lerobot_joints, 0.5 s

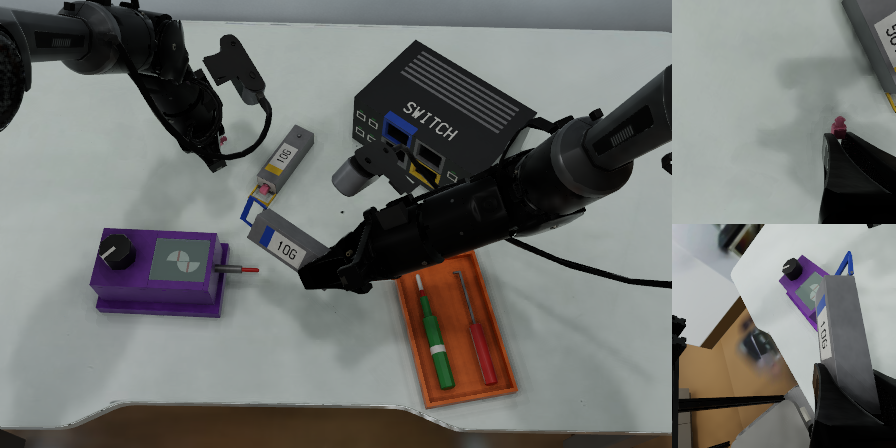R joints 27 126 -51 -81 -50 71, 257 10 142, -4 82 -58, 67 -41 -62, 24. L joints -17 144 -96 -2 32 46, 473 154 55, 18 -9 -98, -86 -49 -11, 8. Camera 1 0 707, 48 -1 -88, 0 -100 1
{"right_j1.pos": 26.7, "right_j2.pos": 126.2, "right_j3.pos": -50.6, "right_j4.pos": -81.5, "right_j5.pos": -49.8, "right_j6.pos": 71.1, "right_grip.pos": 24, "left_j1.pos": -16.5, "left_j2.pos": 144.1, "left_j3.pos": -96.4, "left_j4.pos": -1.9, "left_j5.pos": 32.3, "left_j6.pos": 45.9, "left_grip.pos": 8}

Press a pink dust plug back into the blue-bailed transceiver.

{"right_j1.pos": 25.9, "right_j2.pos": 125.7, "right_j3.pos": -50.4, "right_j4.pos": -80.9, "right_j5.pos": -47.3, "right_j6.pos": 72.6, "right_grip.pos": 0, "left_j1.pos": -18.8, "left_j2.pos": 132.7, "left_j3.pos": -80.2, "left_j4.pos": 2.6, "left_j5.pos": 13.8, "left_j6.pos": 59.9, "left_grip.pos": 0}
